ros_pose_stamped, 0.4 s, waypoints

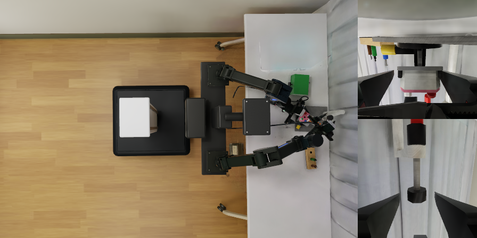R 544 2 288, 71 68 -17, -69 72 0, 55. L 497 7 65, 84 -54 -10, 54 84 0, 84. Camera -266 -50 1983, 2 2 -100, 100 1 2
right_pose: {position: {x: 0.5443, y: 0.0017, z: 0.2878}, orientation: {x: -0.283, y: 0.710, z: 0.241, w: 0.598}}
right_gripper: {position: 0.0553}
left_pose: {position: {x: 0.4974, y: 0.0068, z: 0.0646}, orientation: {x: 0.211, y: 0.712, z: -0.188, w: 0.643}}
left_gripper: {position: 0.0839}

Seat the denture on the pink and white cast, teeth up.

right_pose: {position: {x: 0.5444, y: 0.0016, z: 0.2878}, orientation: {x: -0.283, y: 0.710, z: 0.241, w: 0.598}}
right_gripper: {position: 0.0561}
left_pose: {position: {x: 0.4961, y: 0.0110, z: 0.0559}, orientation: {x: 0.209, y: 0.720, z: -0.185, w: 0.635}}
left_gripper: {position: 0.0841}
